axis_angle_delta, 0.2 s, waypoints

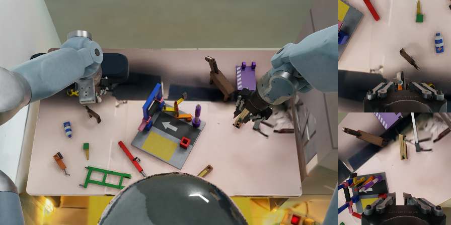R 458 -227 185, 9 25 -96, -70 -67 -24, 17. L 629 152 73, 17 0 -98, 2 100 0, 15. Camera 5 8 1215, 43 -5 -90, -11 -99 0

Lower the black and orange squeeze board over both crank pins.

right position: 0.0 0.0 0.0; gripper: 1.8
left position: -3.7 -1.2 2.4; rotation: -0.06 0.01 1.00 7.5; gripper: 0.0
